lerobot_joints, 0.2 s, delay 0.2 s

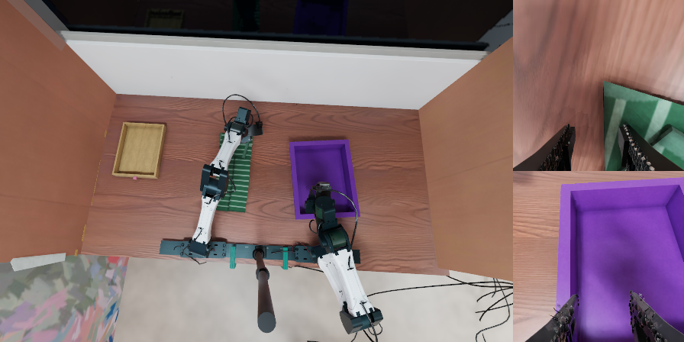R joints 18 43 39 -38 12 11, 252 -211 198, 75 2 -66, 3 -100 0, 37. L joints -16 151 133 -49 1 64, 577 101 26, 37 -10 -92, -92 -21 -35, 31. Camera 73 19 1164, 26 1 -97, 4 -100 0
{"right_j1.pos": 18.4, "right_j2.pos": 43.4, "right_j3.pos": 39.3, "right_j4.pos": -38.3, "right_j5.pos": 12.2, "right_j6.pos": 10.7, "right_grip.pos": 39, "left_j1.pos": -16.1, "left_j2.pos": 151.1, "left_j3.pos": 133.0, "left_j4.pos": -49.3, "left_j5.pos": 1.2, "left_j6.pos": 64.0, "left_grip.pos": 32}

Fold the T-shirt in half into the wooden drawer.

{"right_j1.pos": 18.4, "right_j2.pos": 43.4, "right_j3.pos": 39.3, "right_j4.pos": -38.3, "right_j5.pos": 12.2, "right_j6.pos": 10.7, "right_grip.pos": 39, "left_j1.pos": -16.2, "left_j2.pos": 151.8, "left_j3.pos": 132.0, "left_j4.pos": -49.6, "left_j5.pos": 1.4, "left_j6.pos": 64.5, "left_grip.pos": 0}
